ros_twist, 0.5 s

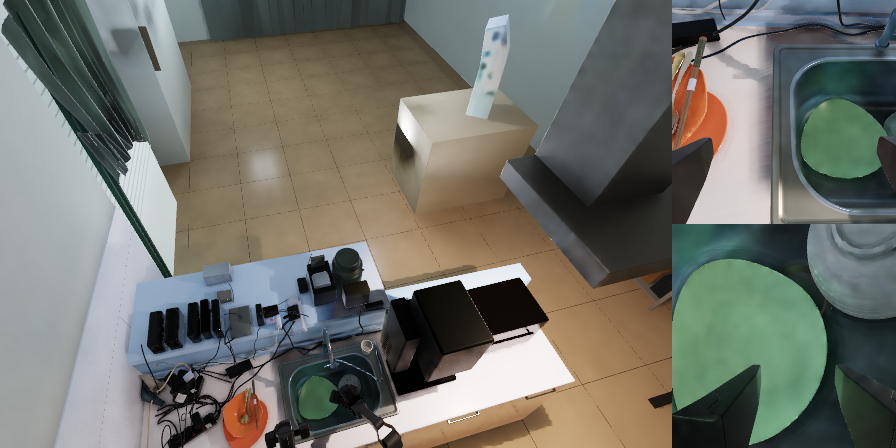R 475 -47 -40, 49 22 -84, -39 -81 -44, 39. L 351 243 279, 77 -2 -64, -1 -100 1, 86. Camera -65 126 2064, 64 -16 -75, -25 -97 0

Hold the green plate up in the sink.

right_twist: {linear: {x: 0.020, y: 0.032, z: -0.057}, angular: {x: 0.08, y: 0.09, z: -0.08}}
right_gripper: {position: 0.040}
left_twist: {linear: {x: 0.000, y: 0.000, z: 0.000}, angular: {x: 0.00, y: 0.00, z: 0.00}}
left_gripper: {position: 0.086}
